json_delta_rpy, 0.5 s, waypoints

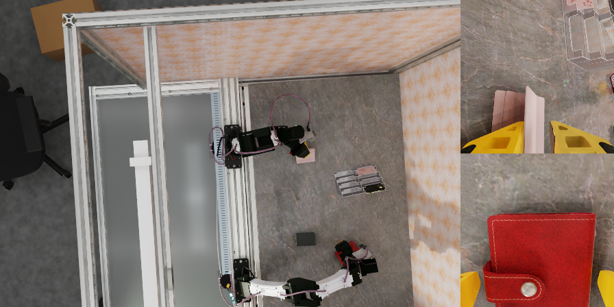R 493 -218 24, 20 13 -97, 51 -86 -1, 92. L 333 258 36, 71 -48 -51, 9 -66 75, 18. Camera -54 286 2000, 2 -1 -100, 100 -7 2

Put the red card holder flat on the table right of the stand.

{"right": {"position": {"x": -1.3, "y": 0.2, "z": 3.0}, "rotation": {"roll": 0.1, "pitch": 0.1, "yaw": 0.0}, "grip": 1.00}, "left": {"position": {"x": 0.6, "y": 24.8, "z": 36.7}, "rotation": {"roll": 0.6, "pitch": 0.1, "yaw": -0.2}}}
